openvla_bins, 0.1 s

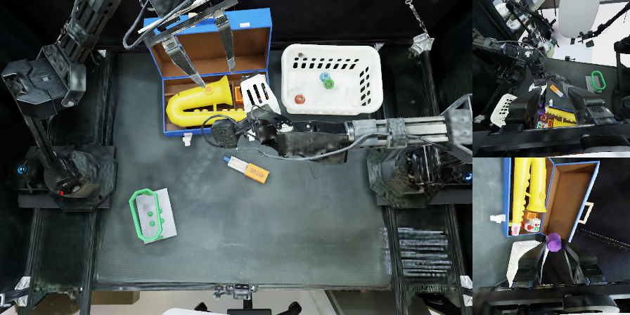R 35 -150 660, -24 -54 81, -35 -73 -59, 31. L -33 -137 476, 39 83 39, -92 39 10, 46. Camera 860, -2 -22 -98

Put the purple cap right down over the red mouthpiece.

131 124 138 115 132 130 0 128 128 128 128 128 128 195
